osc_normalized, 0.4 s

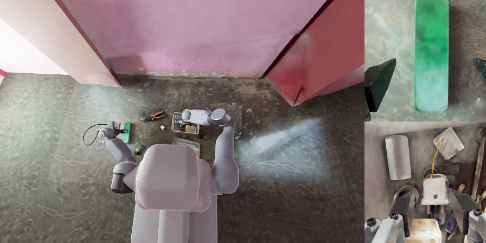R 442 -7 45, 1 17 -99, 100 -7 0, 40. L 359 512 114, 33 1 -94, 4 -100 0, 84. Camera 40 -36 1433, 30 2 -95, 4 -100 -1

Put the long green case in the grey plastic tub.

[-0.007, -0.083, 0.526, 0.001, -0.004, 0.030, 0.20, 0.000, 0.000, 0.000, 0.000, 0.000, 0.000, -0.67]
